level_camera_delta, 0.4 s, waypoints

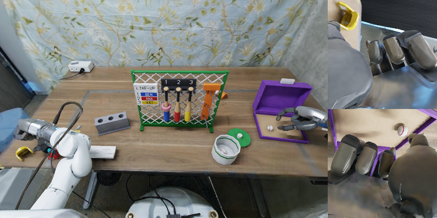R 487 573 445, -47 87 16, -33 0 -94, 36, tips -55 -137 236, -54 -184 237, -22 -139 139, -2 -145 134, 13 -153 126. L -551 558 352, -71 61 -36, -69 -51 51, 57, tips -58 137 219, -60 209 220, -21 151 135, -3 156 125, 14 163 110. Camera 630, -2 73 69, 100 2 0

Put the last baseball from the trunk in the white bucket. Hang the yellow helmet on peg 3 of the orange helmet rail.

R480541507500499501506t500501500i499498500 L479514493499503496466t508517497i508479497r500500500
